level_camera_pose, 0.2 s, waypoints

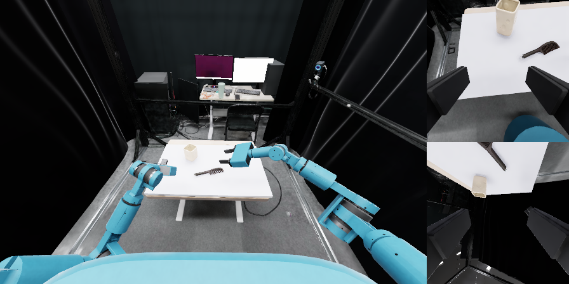R 61 559 595, -79 48 38, -38 10 -92, 72. L -252 620 549, 7 76 65, 99 1 -13, 72. Base. Camera 834, 0 61 79, 100 0 0
R515640399421548538462510408072 L437655387507576565599501487072 B500500500

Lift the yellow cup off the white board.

B510498500
